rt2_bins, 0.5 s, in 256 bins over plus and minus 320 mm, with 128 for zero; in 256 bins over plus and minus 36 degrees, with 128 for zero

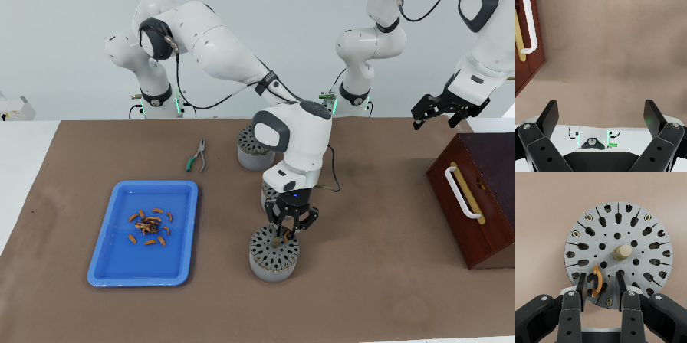R 684 36 114, 38 -13 -92, -26 -96 2, 33. L 518 393 330, -14 0 -99, 4 -100 0, 88. Camera 1037 -77 865, -59 5 -80, 5 100 3

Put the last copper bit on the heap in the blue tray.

0 128 128 128 128 128 128 159 128 128 128 128 128 128 0
